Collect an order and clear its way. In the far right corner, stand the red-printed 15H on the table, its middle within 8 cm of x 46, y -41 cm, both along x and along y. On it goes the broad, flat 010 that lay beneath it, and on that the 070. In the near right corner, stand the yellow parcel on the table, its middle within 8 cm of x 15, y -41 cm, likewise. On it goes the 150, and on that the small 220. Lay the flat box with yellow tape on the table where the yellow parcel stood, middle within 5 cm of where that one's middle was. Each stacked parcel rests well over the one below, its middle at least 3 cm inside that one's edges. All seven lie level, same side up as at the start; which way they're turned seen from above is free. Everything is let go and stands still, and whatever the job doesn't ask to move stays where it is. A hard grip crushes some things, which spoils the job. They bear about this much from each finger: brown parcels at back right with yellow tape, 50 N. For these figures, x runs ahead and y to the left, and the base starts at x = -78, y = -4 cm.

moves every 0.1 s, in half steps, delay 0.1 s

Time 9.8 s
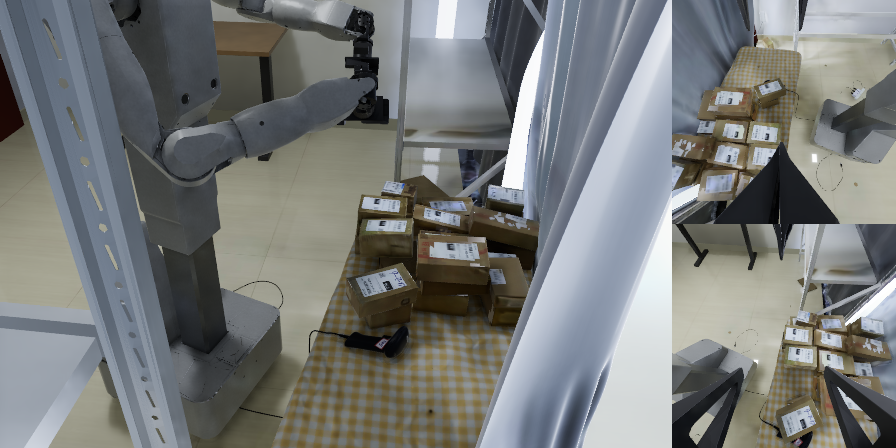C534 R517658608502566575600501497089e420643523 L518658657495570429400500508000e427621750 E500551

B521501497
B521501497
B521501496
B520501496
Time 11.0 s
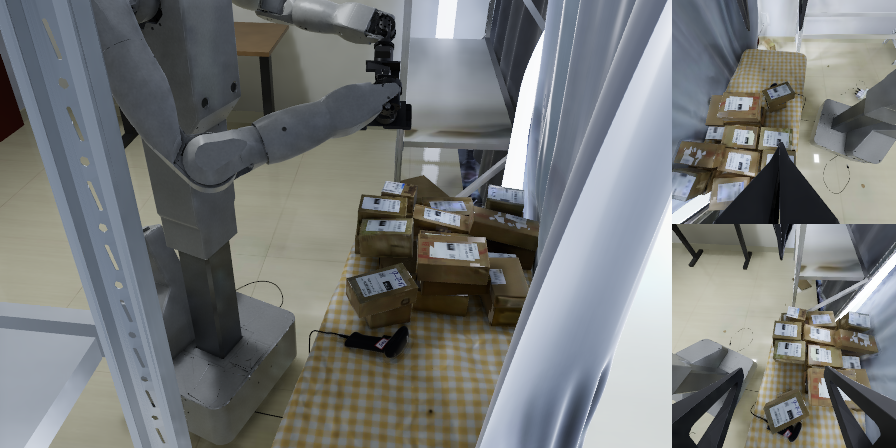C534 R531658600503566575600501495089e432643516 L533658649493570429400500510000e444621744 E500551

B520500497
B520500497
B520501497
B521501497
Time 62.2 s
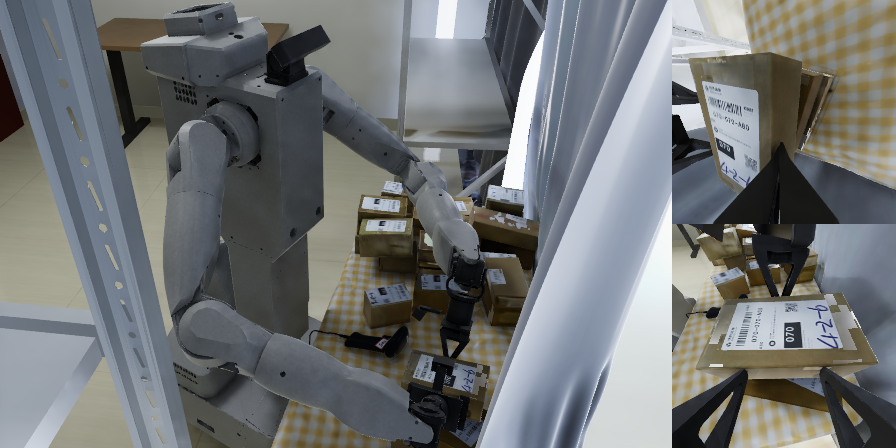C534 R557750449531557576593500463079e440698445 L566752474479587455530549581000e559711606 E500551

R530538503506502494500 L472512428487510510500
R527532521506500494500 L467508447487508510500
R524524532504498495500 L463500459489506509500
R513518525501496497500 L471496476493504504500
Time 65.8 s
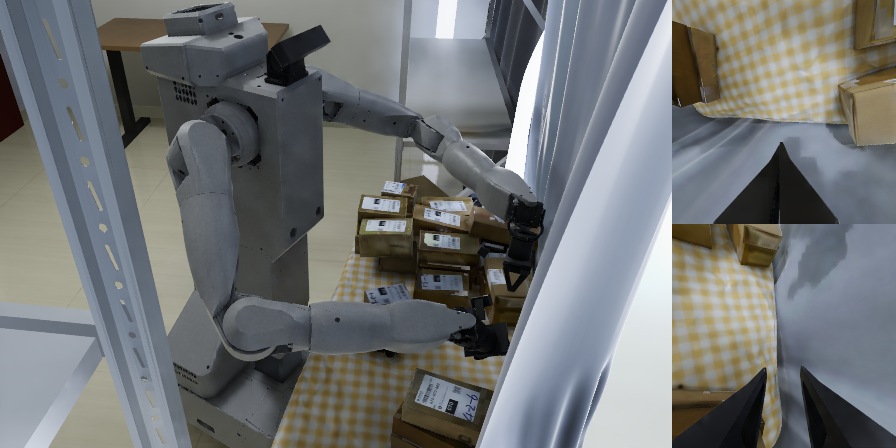C534 R597749484558571539581451469037e457703453 L615749535489597477536525590000e572693644 E500551

R505510497 L526498519501496494500
R501504497 L522498517504498495500
R501504497 L517504520505498497500
R501504497 L515504517
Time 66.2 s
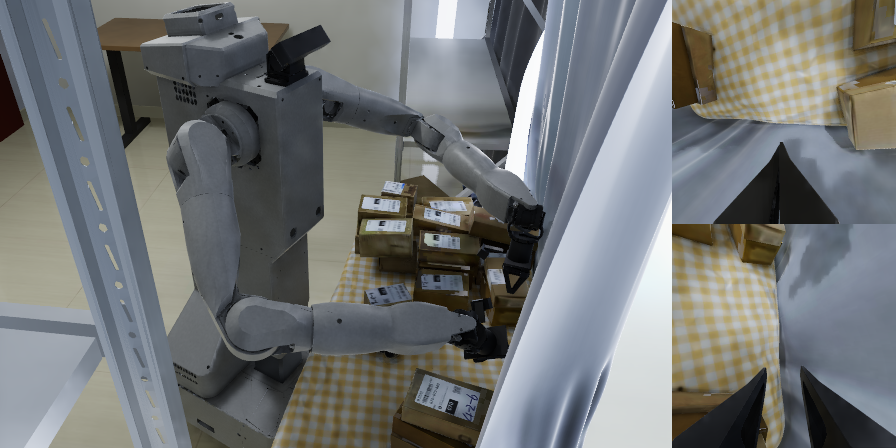C534 R598751484557572539582452469037e458704454 L616750535489597477536526590000e572692645 E500551

L515506517505498497500
L511506514
L508504509
L506504506
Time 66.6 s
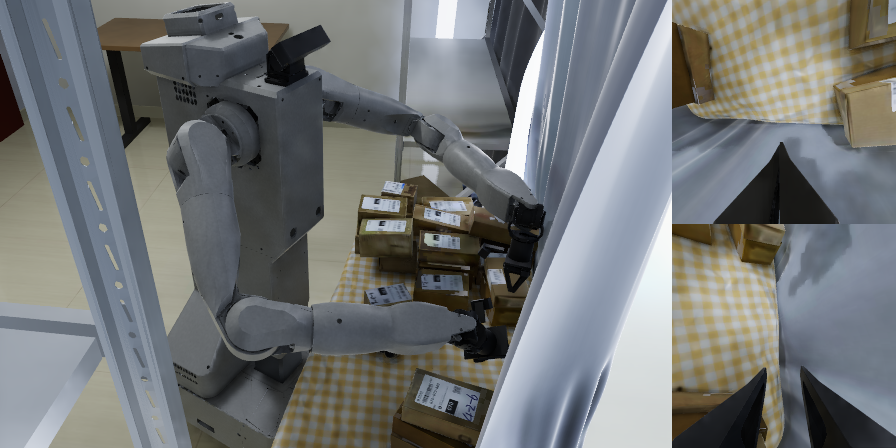C534 R598751484558572539582451469037e458704454 L617750536490597478536524590000e572692645 E500551

L502506503
L501504502
L501504502
L500504500
L500504500
L500504500
L500504500
hold
L500504500
L499504498
L499504498
L499504498
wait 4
B498503506
L498504501 B495507511
B493511516
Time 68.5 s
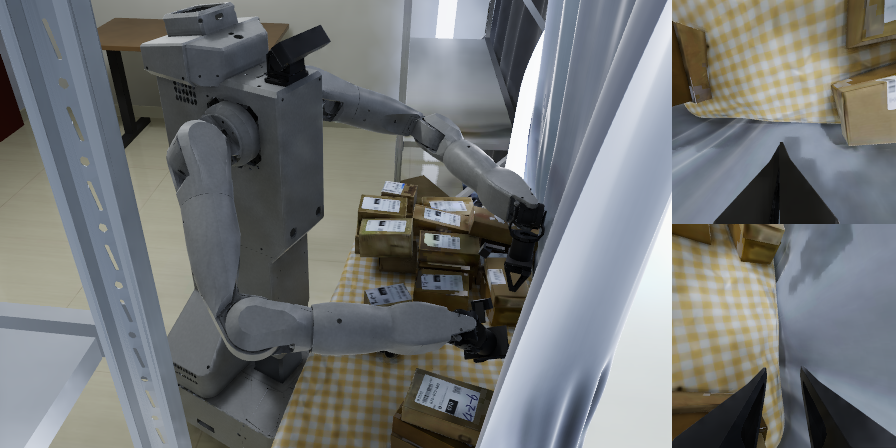C534 R598751484558572538582451469037e458704454 L618750537490597479535523591000e572692646 E500551

L500504500 B490514518
R502504503 L501504502 B489515519
R502504503 L501504502 B488515519
L501504502 B488516519
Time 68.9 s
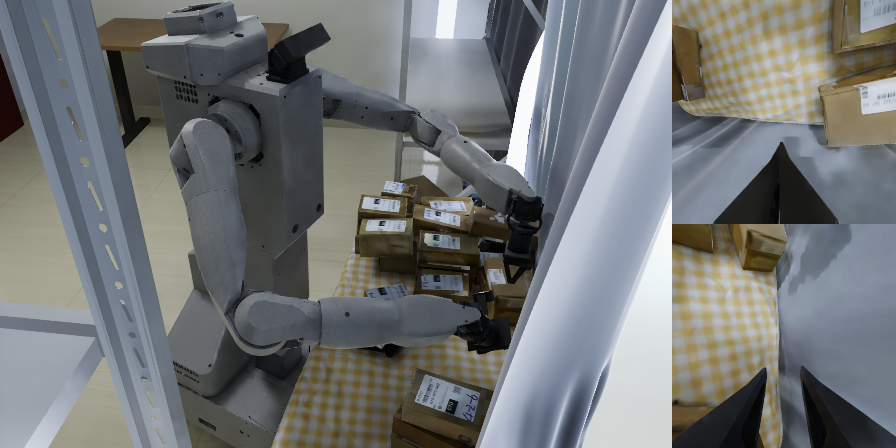C534 R601751492556572540583451471037e462703458 L619750547491597478532524592000e570692653 E500551

L499504503 B488516519
R499504498 L501504502 B488516519
R499504498 L501504502 B488516519
R499504498 B489516519
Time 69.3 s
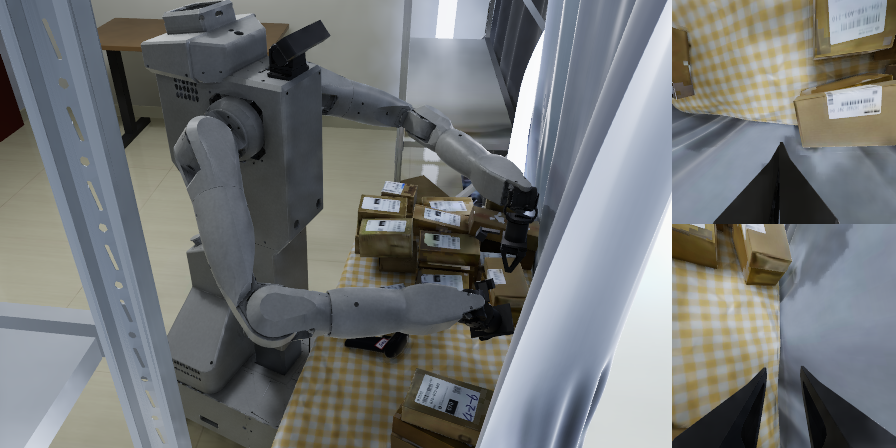C534 R604751504555572543584451475037e467704463 L620750558492597478528523593000e566692663 E500551

L499504498 B489515519
B489515519
B488515519
B488516518
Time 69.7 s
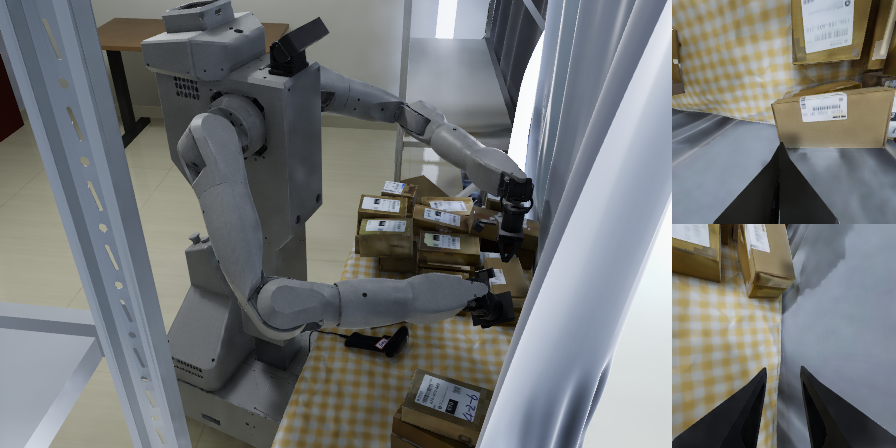C534 R607751514553572545585451478037e471704469 L620750570493597478525523594000e563692672 E500551

B488516518
B488516518
B488516519
B488516519
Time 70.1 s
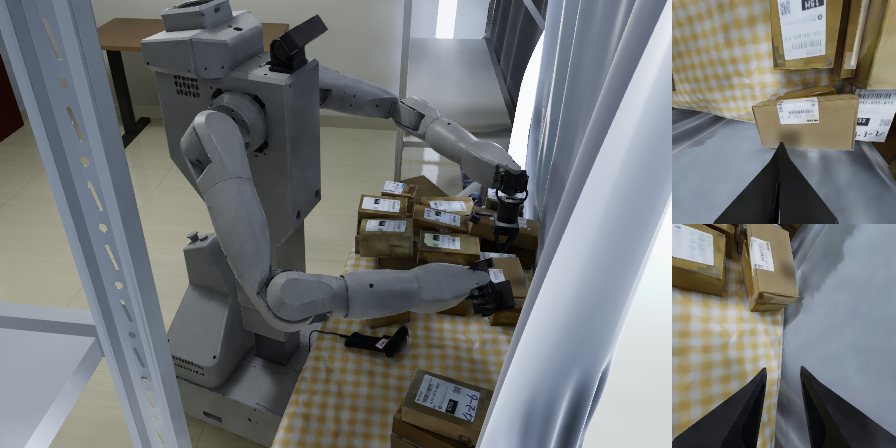C534 R609751525551572547585451481037e475704475 L620750581494597477521523595000e559692681 E500551

B488516519
B489516519
B489516519
B489516519
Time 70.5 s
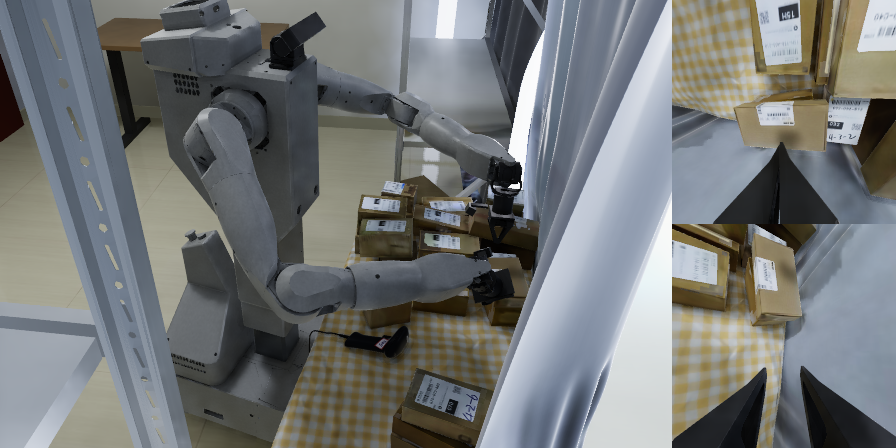C534 R610751536549572549586451485037e479704480 L620750593495597477517523596000e554692690 E500551

B488516519
B488516518
B488516518
B488516518
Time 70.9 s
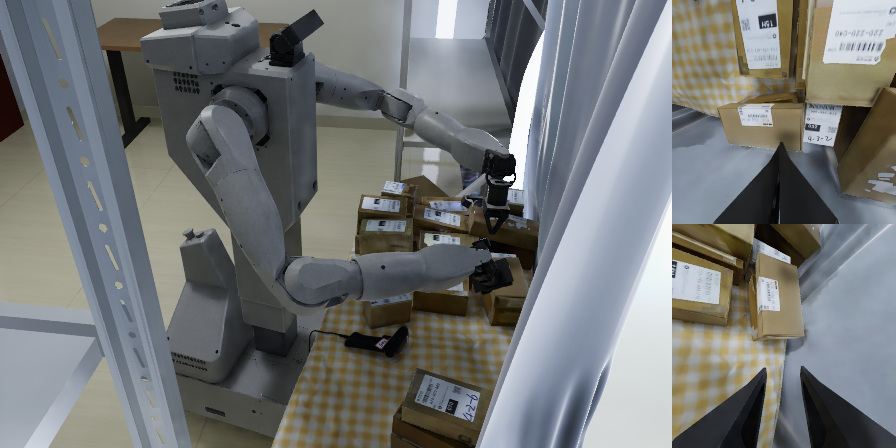C534 R612751548547572551587451488037e482704486 L619750604496597477514523596000e549692699 E500551

B489516519
B491512513
L500504500 B494508508
B497504503
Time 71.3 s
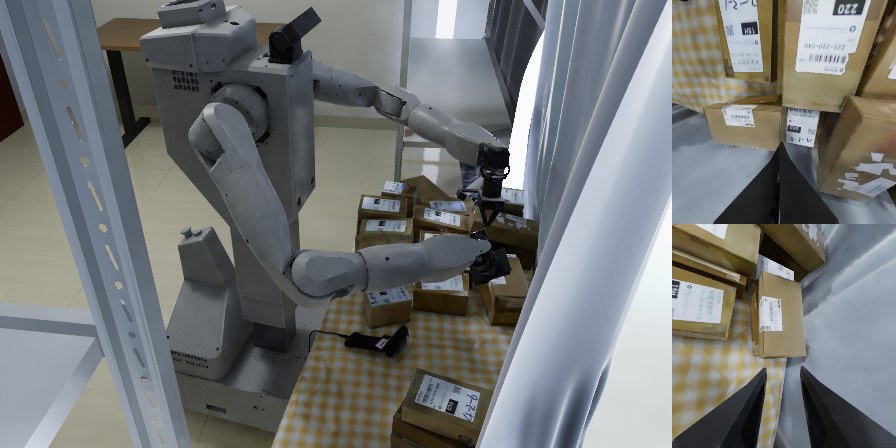C534 R612751558546572552587451491037e485704492 L617750615496597477510523597000e545692707 E500551

hold
hold
hold
R506504498 L506504498
R511504495 L511504495
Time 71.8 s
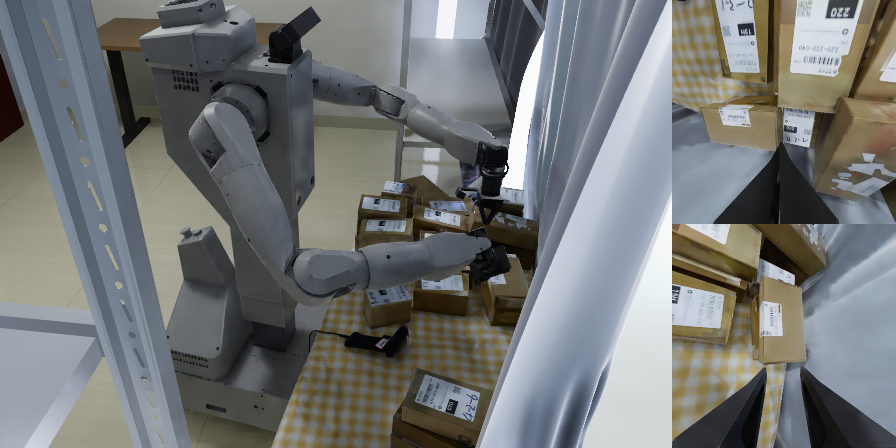C534 R613751559545572553587451492037e486704493 L617750616496597477510523597000e544692708 E500551

R524502491 L523502492
R533498493499498496500 L530500481499500498500
R542496494 L537500477e524484468
R544496494 L538500474498498501500e528478465
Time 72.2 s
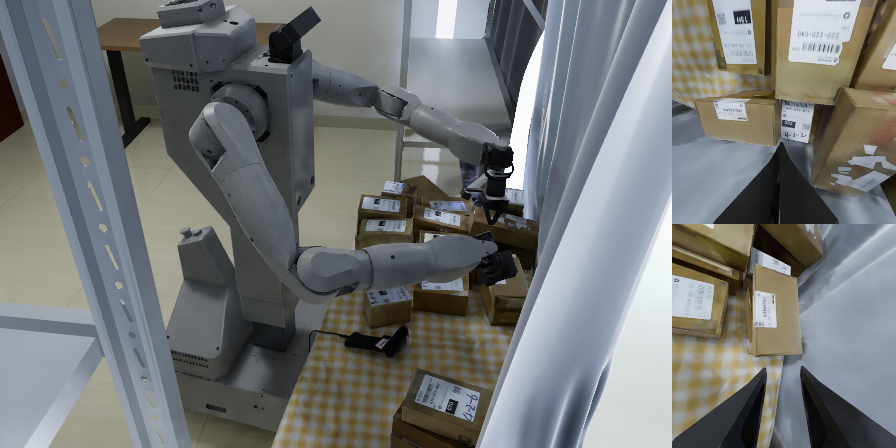C534 R617752555546572551587451491037e489703495 L622751616497597478509523597000e546691705 E500551

R545508489 L542504480
R541520490 L543510477
R530546496 L527544480
R520564503502496499500 L513568482
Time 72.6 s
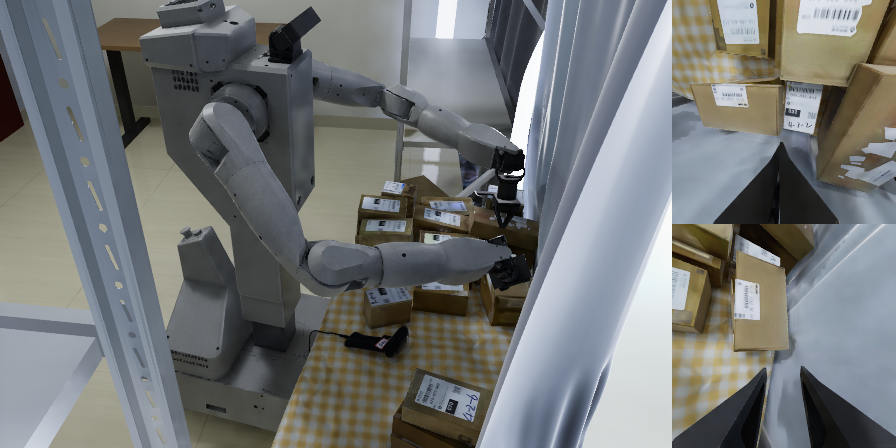C534 R626753552547572551586450491037e494702500 L630752613498597477508523597000e550689698 E500551

R509582508 L501588489e502516472
R499592511 L495596495e502514477
R495590512 L500584500
R495582512 L507568496
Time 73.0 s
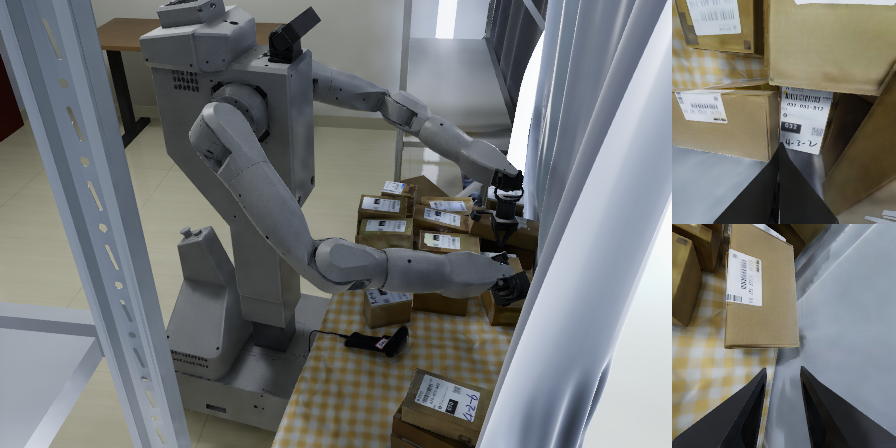C534 R628768551547571552586450491037e497705506 L631769612496597477508523597000e550692692 E500551

R498558509 L500554492
R501540510 L493544491e504502486
R502520522 L491528482e509492487
R502508537 L501506475
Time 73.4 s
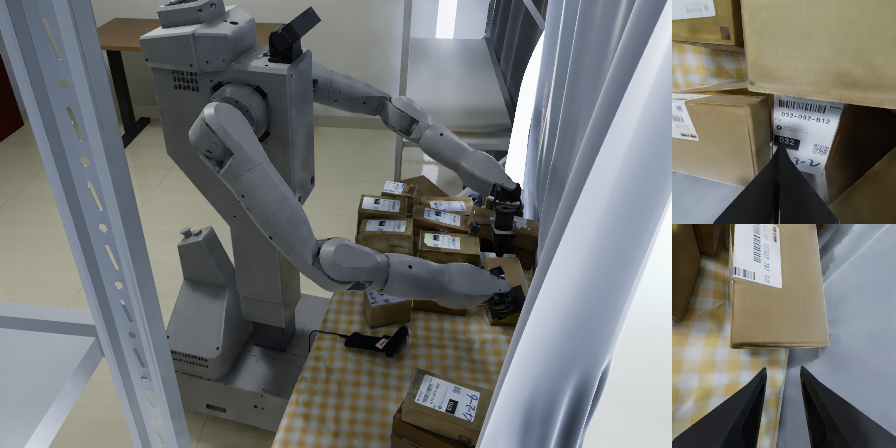C534 R627779551546572552587451491037e498708511 L630780611496597478508523597000e550694688 E500551

R499496554505494496500 L505478445487498499500
R498488567512488497500 L491476426478500504500
R495488564513488496500e503520526 L483484432479500506500e508494485
R494488566513486496500e501520527 L480486429477500507500e509492487
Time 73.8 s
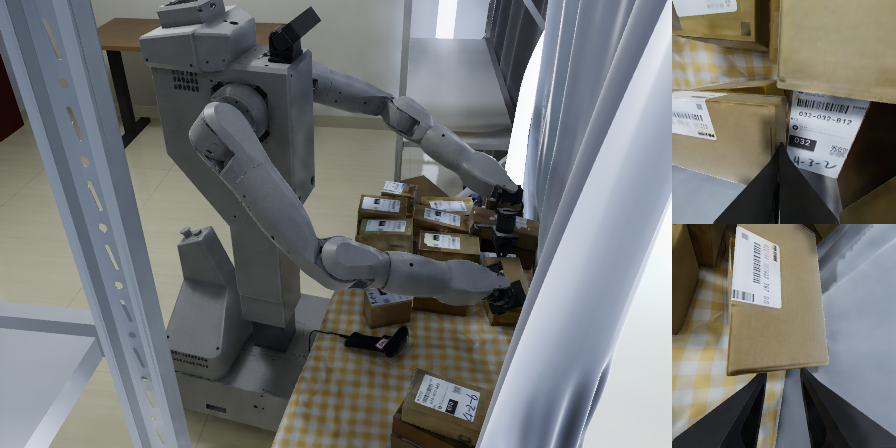C534 R628778557546570555586450492037e499709513 L631778606496596473507527596000e551693686 E500551

R491478563512488497500 L481470435481502505500
R490464559510490497500 L482452438482502503500
R486442554510490497500 L477434440484504502500
R485432548508492498500 L476418436484502502500
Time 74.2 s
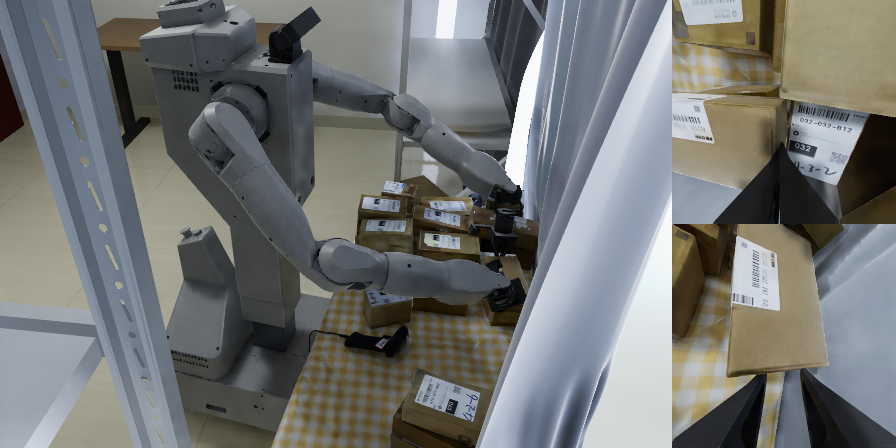C534 R627774558545569557586449493037e497710512 L629777606494596473506528596000e552691688 E500551

R485438544507492496500 L479420435482502503500e516462512
R487448543508492498500 L481430435480504502500e517462508
R493468548508492498500 L487448439482504501500
R496482551508492498500 L489464441484502502500
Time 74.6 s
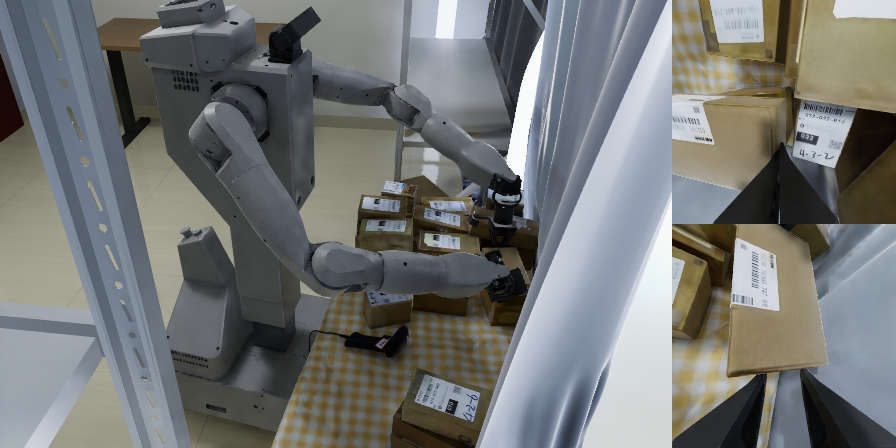C534 R625765557546568557586449493037e495708507 L627768605494596472506528596000e553686692 E500551

R494490552508492498500 L485478442484502502500
R492492552508492498500 L484480442484502502500
R492492552508492498500 L484480442484502502500
R494492552506492500500 L484480442485502504500
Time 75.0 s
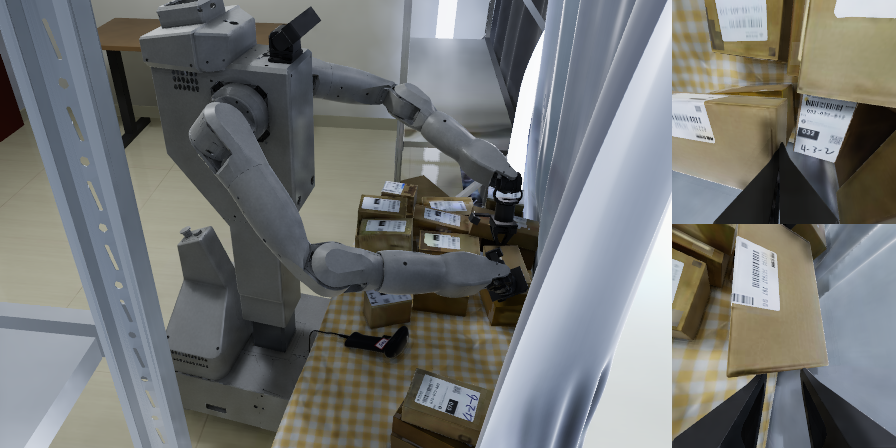C534 R626765556546568557585448492037e495708506 L628767605495596472506528596000e553685692 E500551

R494492554506492500500 L484480444485502504500
R494492554508492498500 L484480442484502502500
R494490554508492498500 L486480444484504502500
R494492554508492498500 L486480444484502502500
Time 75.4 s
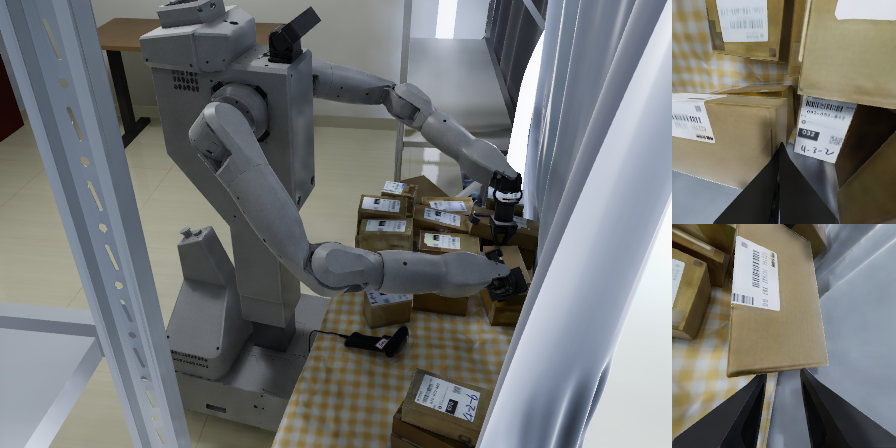C534 R625765556546568557586449493037e495708506 L627767605495596472506528596000e553685692 E500551

R494492554508492498500 L486480444484502502500
R494492554508492498500 L486480444485502504500
R484490552508492500500 L479478440485502504500
R475488551508492500500 L471474433484502502500
R458486541508492500500 L451468424482504503500
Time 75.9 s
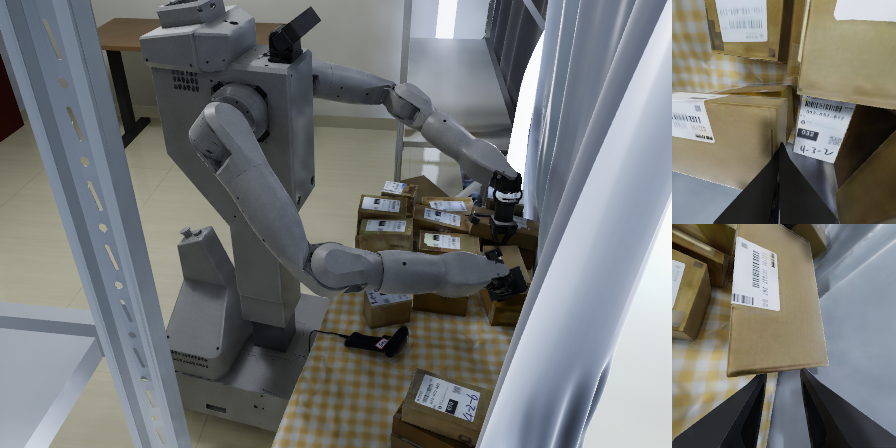C534 R625764556546568557585449492037e493708505 L627767605495596473505527596000e553685693 E500551

R444484537508492500500 L437466416481504505500
R418484527508492500500 L415466414483506505500
R403486524508494500500 L400466412483508505500e501492516
R383488521511494501500 L384466413483508505500e496494522
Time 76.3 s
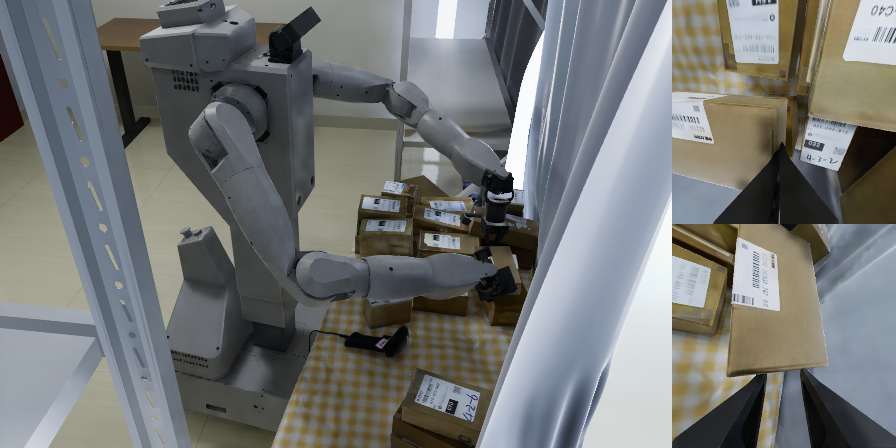C534 R615762553547568556585448492037e484709497 L618765601495596474507527596000e552684697 E500551

R374488519511496501500 L378462416485508504500
R365488522508496500500 L372462422484510502500
R357492524508496500500 L363470429483510505500
R349498531509496502500e382500452 L358480439485510504500
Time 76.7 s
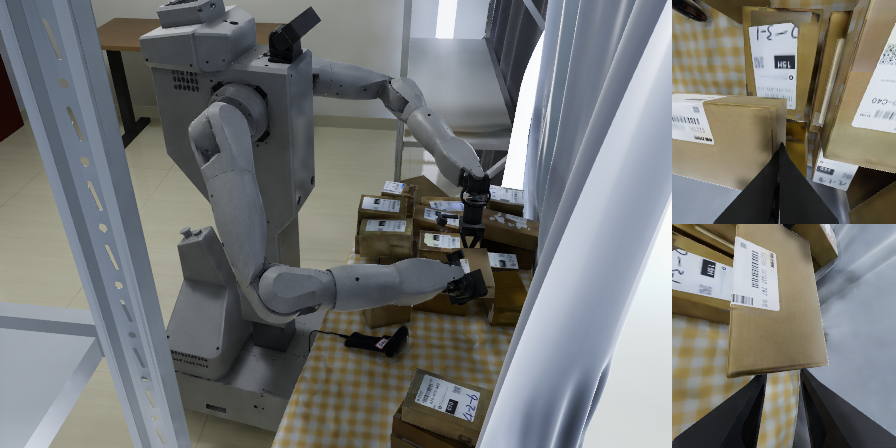C534 R594760547549568555585448489037e465708483 L598762595495597474510526596000e550683703 E500551

R346500536509496504500e380496457 L358482447485510504500e479528523
R342502543511496501500e380488459 L358486455487510504500e476534524
R340506545511496501500 L357490459485508506500
R343514549509496504500 L355500464487508506500
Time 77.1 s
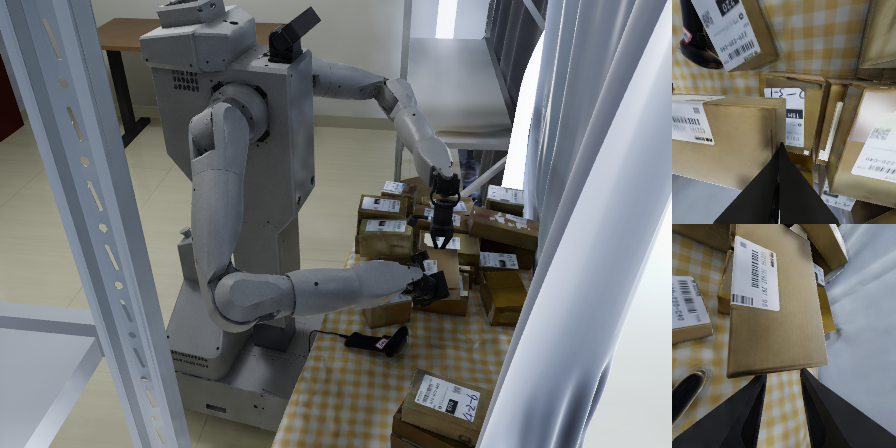C534 R569760545551567553584448486037e443704474 L574762594494597475514526596000e546687709 E500551

R350514551509496504500 L362502467487508504500
R365524551511496501500 L377512469486508502500
R375534550511496501500 L385522468487508504500e471550506
R408544549511494503500 L415530466487506504500e472554498
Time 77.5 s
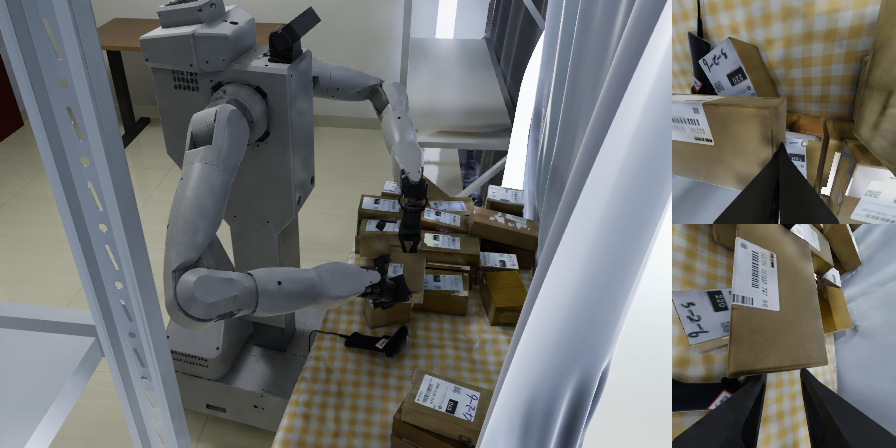C534 R545765547553567552583447483037e425697468 L552766594494597476518525595000e542691713 E500551

R435546548511492503500 L435538462485504504500
R466532547510492499500 L460528463487502504500
R482520545510492499500 L478512460487502504500
R492510531506496498500e495524512 L491502469492502500500
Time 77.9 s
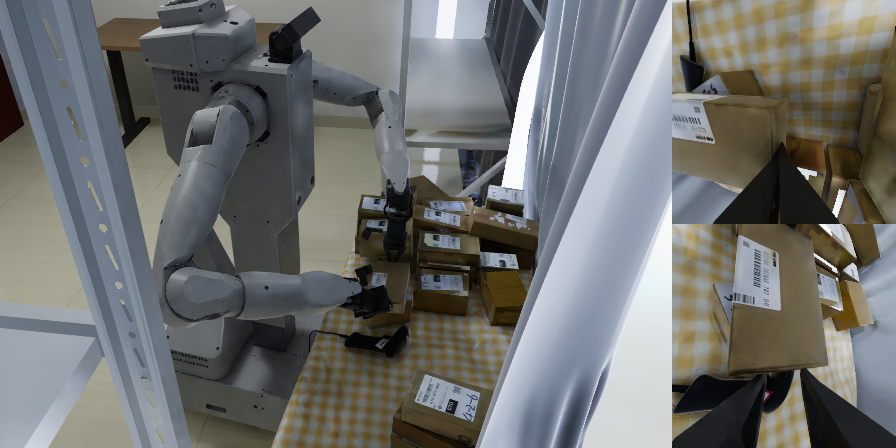C534 R535774547552568551584449482037e419695468 L543775595493597475519526595000e537698714 E500551

R494506516500498500500e494516508 L495498483496502499500e494518493
R488506518 L491494482e495518495
R491500521 L490494480494502502500
R494496523 L486496481495502504500
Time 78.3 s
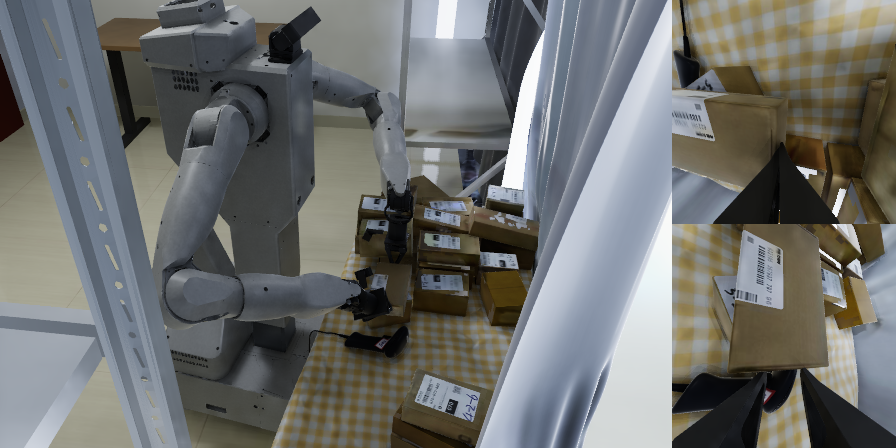C534 R535776547552569550584449483037e419697469 L545776595494597476519525595000e536699714 E500551

R496496522 L488494480495502504500
R495498520 L488494480492502502500
R495496520 L490494480492502502500
R495498520 L493494481494500502500
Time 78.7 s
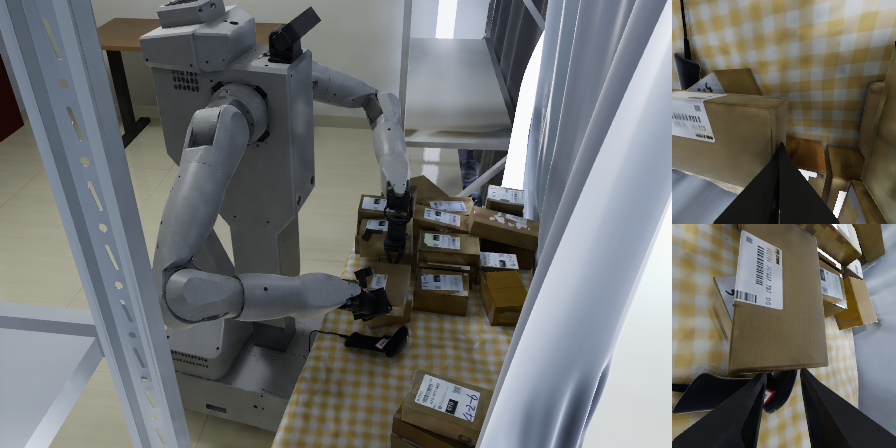C534 R535776547552569550584449483037e418697469 L544776595493597476519525595000e536699714 E500551

R495498520 L493494481494500502500
R497504490498504501500 L499500504500500500500
R499512459490508503500 L506508529506500498500
R496494455492506502500 L507490533506500498500
R495476462496504501500 L511472532
R499446475 L511446524
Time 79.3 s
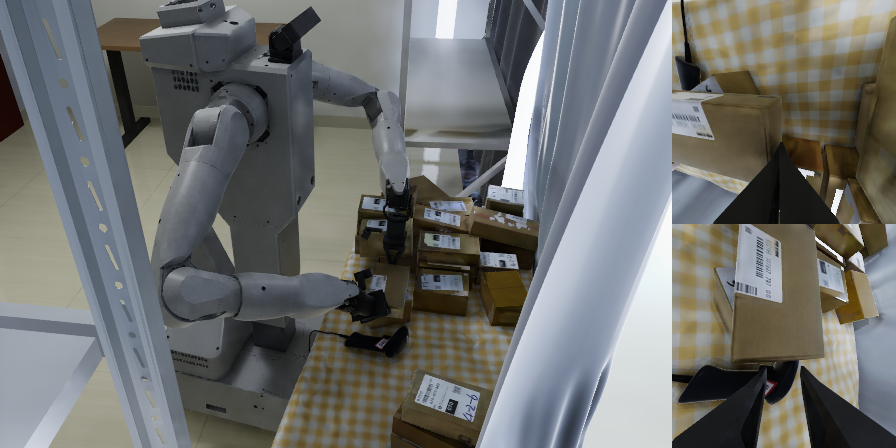C534 R533775543552571548585450482037e418694468 L543775597493597477520524595000e536698715 E500551

R502428485 L512424513e501482518
R541424499497498497500 L544420508501496498500e506478515
R584430501495496495500 L572430511499494498500
R617460508497496490500 L601464519501492498500
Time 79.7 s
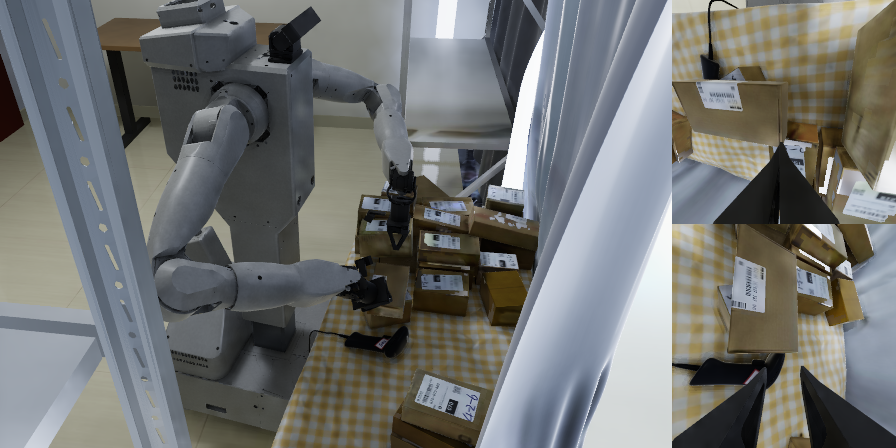C534 R536762542551572548585450484037e418689465 L547759597493597476520525595000e537694718 E500551

R591484511500498492500 L578490519503492497500
R589502512500496494500 L585502519503492497500
R559508510 L549506513
R591502507498496492500e560556535 L575504514500492500500
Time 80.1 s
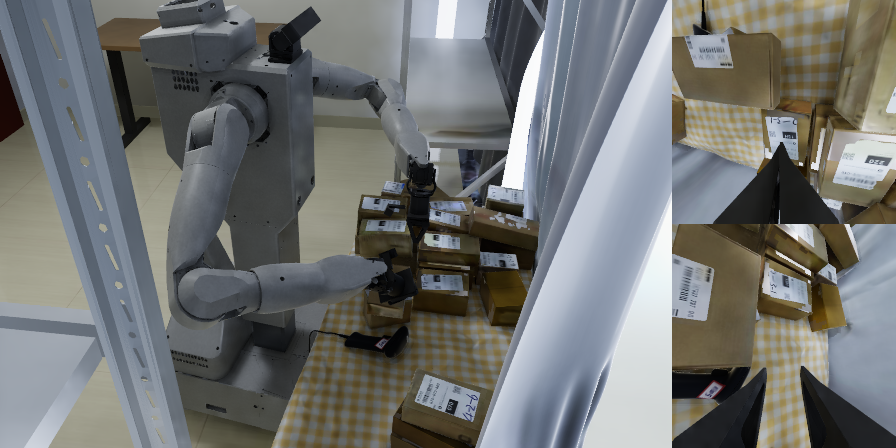C534 R553759544552570548584447486037e429698469 L562756600495597476516524596000e540690718 E500551

R570498511498496494500e546546529 L559500510500494500500
R593500511500496492500 L582498512502492499500
R568502512500494494500 L555502509
R589502512500494494500 L574500506500494500500
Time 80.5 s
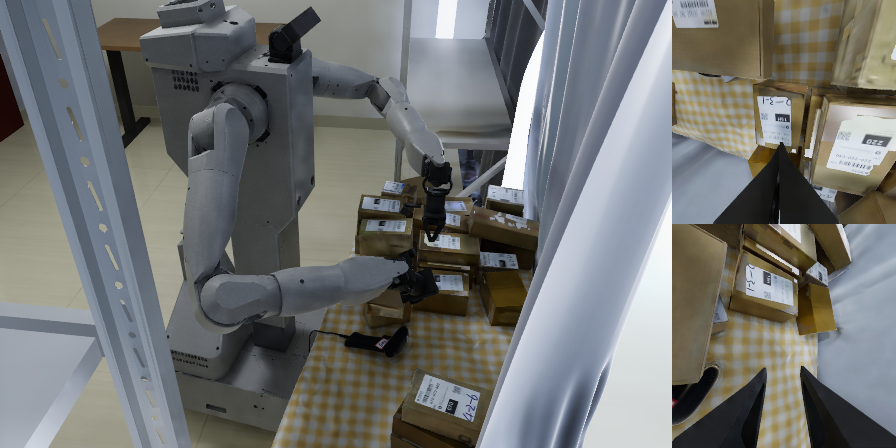C534 R568759546554568549582444489037e440706475 L575756601495597476512525596000e541688717 E500551

R563500511501494496500 L555502509
R592502509500496494500 L579500508501492498500e509508481
R566498514500496494500 L555500509e504510486
R592502509498496494500 L575502508502494499500
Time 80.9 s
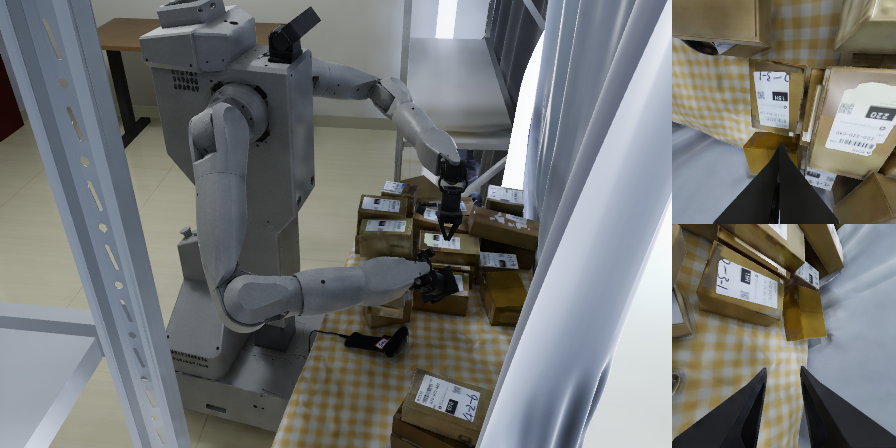C534 R582759548554567551581441492037e451710480 L587754602497597474509526596000e543688714 E500551

R565496515500494494500 L549510511
R590502510498496494500 L575504508500492500500
R562496513500496494500 L554498505
R588502510500496494495 L581496506500494500500
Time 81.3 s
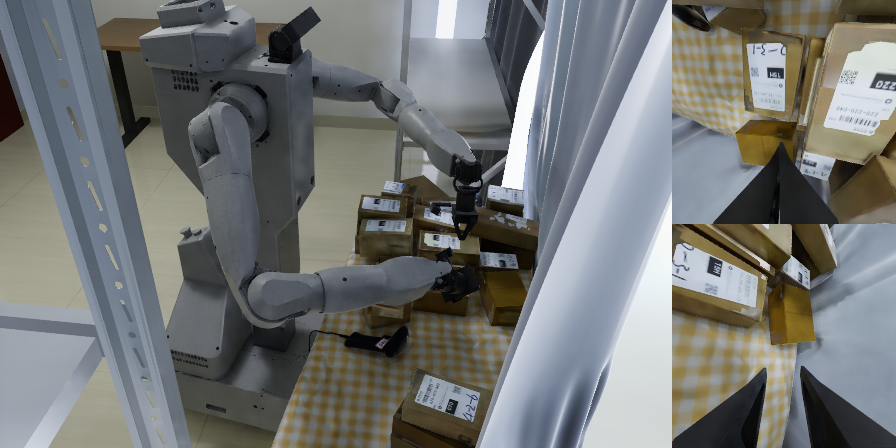C534 R596759550554566553579439495037e463713487 L598755603497597474505526596000e545688710 E500551

R563498515501494496495 L554500507
R590504508499496496500 L579500507501492498500
R565496517500494494500e554510543 L551500504
R584518511500496494500e567512558 L568520505502494499500
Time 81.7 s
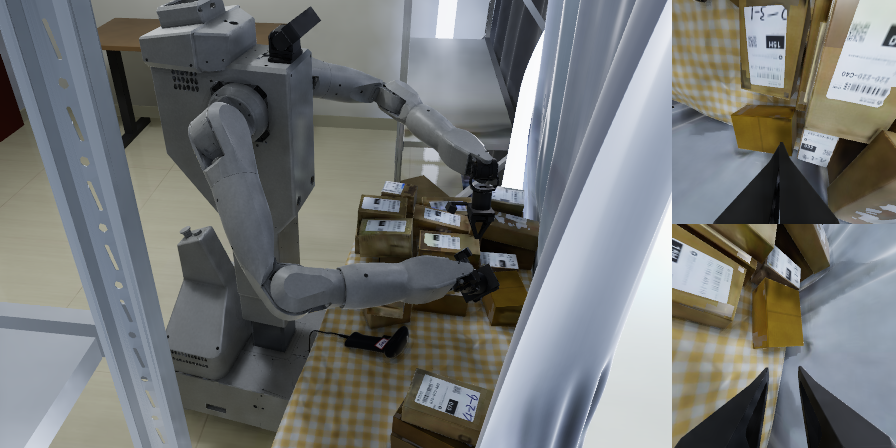C534 R609760552554564554577437497032e475714495 L611755604498596474502526596000e547688705 E500551

R586538523500492494500 L579538508500494500500
R565542510 L560532506502494499500
R549534517 L535536505
R545540512503496495500 L531546499500498500500
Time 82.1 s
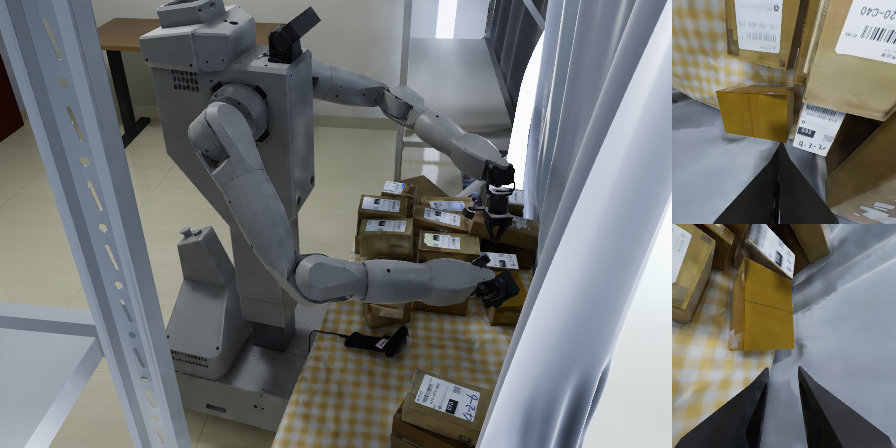C534 R623766555554563556576434500032e487715506 L623759605500596473499527596000e550689698 E500551

R538550495 L532550503
R523540502 L516544506
R512518505 L504528507
R506506498 L500514506e503498497
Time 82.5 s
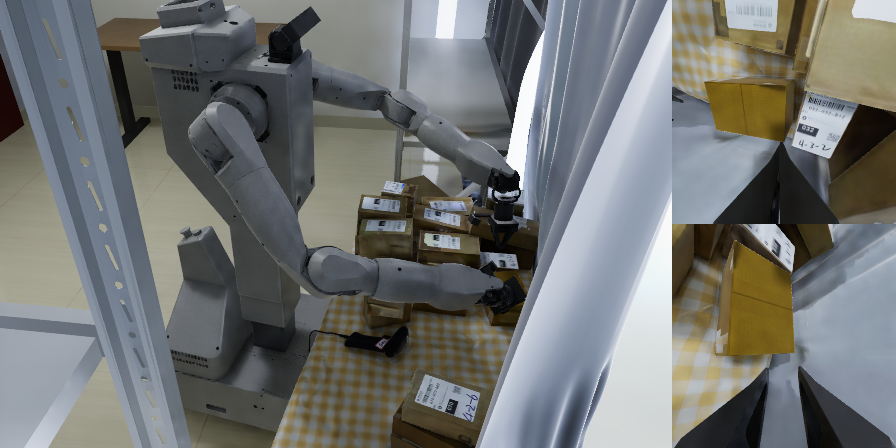C534 R628773555555562557575434500032e493715512 L628766604500596473498527596000e550691693 E500551

L499506504e504494501
L504504507
L508498506
L504500507
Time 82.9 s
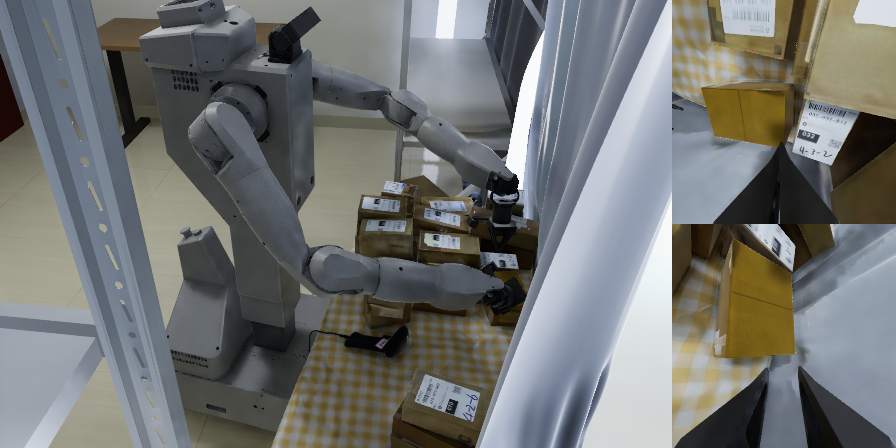C534 R629773556554562557575434500032e493715513 L627767604499596473499527596000e551691693 E500551

L502504508
L501504504
R501504498 L501504502
R499504498 L501504502
L501504502
R500504500 L501504502
R500506500 L501504502
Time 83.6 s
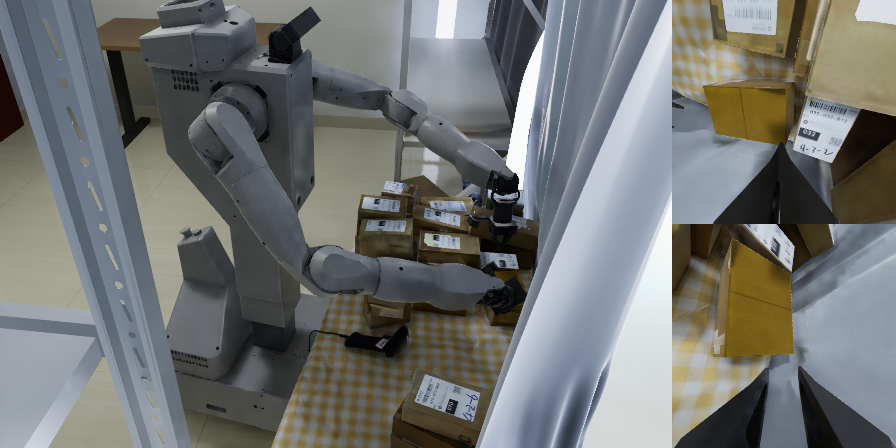C534 R629773556555561557575433500032e493714513 L627767604500596473499527596000e551690693 E500551

R500504500 L501504502
L501504502
L501504502
R500504500 L501504502
R500504500
R500504500 L501504502
hold
hold
R501504502
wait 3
R504504499500498500500 L502504501
R508504498 L507504502
R512510497500498500500 L507512502501498502500
R511516503500496500500 L506518498
